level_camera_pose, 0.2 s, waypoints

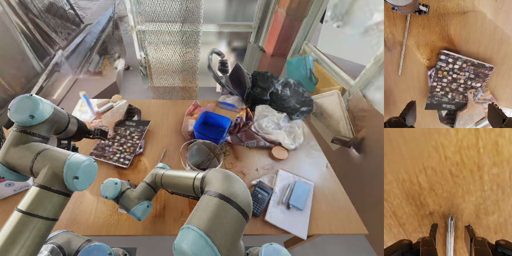R -233 954 395, 16 93 33, -96 8 26, 35. L -372 573 454, -2 89 45, -100 -1 -3, 88. Camera 976, 2 74 67, 100 -2 0
R442738349516593533404508526035 L407643363498589545400499497088

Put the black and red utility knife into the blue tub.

R444729349517594531404508528059
